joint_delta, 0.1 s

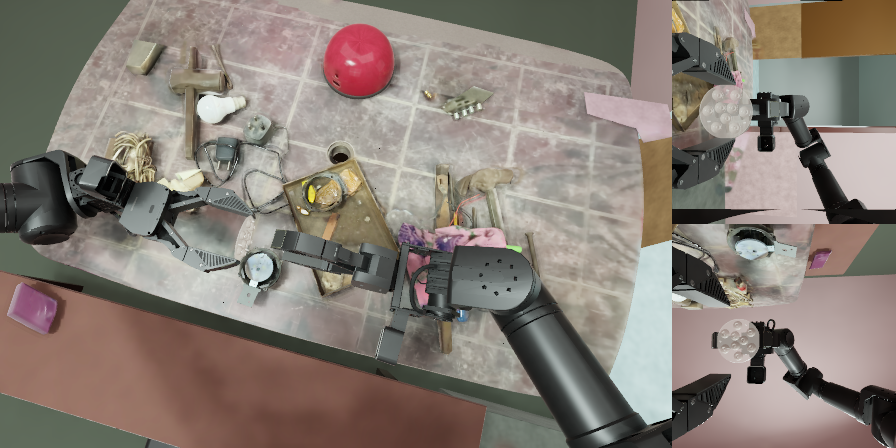R joints -59 -62 80 -93 45 -53 -29, 362 -47 187, 1 100 -4, 1 4 100, 83. L joints 92 126 48 -101 72 -43 -35, 360 8 186, -2 -100 -5, -100 2 -1, 69. Camera 270 -168 761, 25 8 -97, 25 -97 -1

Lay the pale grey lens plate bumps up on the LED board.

R504508497514524496464501 L513509507504506487513487
